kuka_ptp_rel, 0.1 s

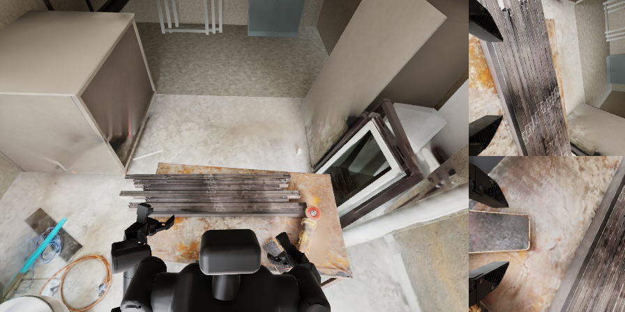R joints 42 -9 -3 -149 39 58 57, 257 -235 52, 46 27 -85, 57 -82 4, 86. L joints 22 13 27 -154 -5 73 -49, 369 317 192, 76 -25 -59, -29 -96 3, 108. Camera -85 -14 1231, 62 1 -79, 3 -100 2

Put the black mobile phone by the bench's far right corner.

R: PTP_REL {A1 1.33, A2 -0.23, A3 -2.04, A4 0.17, A5 -4.63, A6 -1.98, A7 -1.69}
R: GRIP(94.1)
